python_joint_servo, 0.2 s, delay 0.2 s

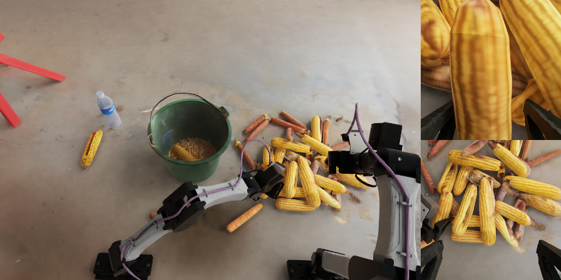R joints -12 75 92 -78 -7 -12, 284 -380 308, 49 2 -87, 3 -100 -1, 90. L joints -62 144 119 -24 -10 -23, 322 -212 55, 45 -49 -75, -62 -77 13, 62. Camera -114 30 1004, 56 2 -83, 3 -100 0
right.servo_j([-0.215, 1.309, 1.599, -1.357, -0.123, -0.203])
right.gripper.move(0.090)
left.servo_j([-1.087, 2.522, 2.080, -0.419, -0.168, -0.399])
left.gripper.move(0.062)

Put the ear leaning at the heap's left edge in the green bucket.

left.servo_j([-1.079, 2.543, 2.106, -0.423, -0.163, -0.392])
left.gripper.move(0.051)
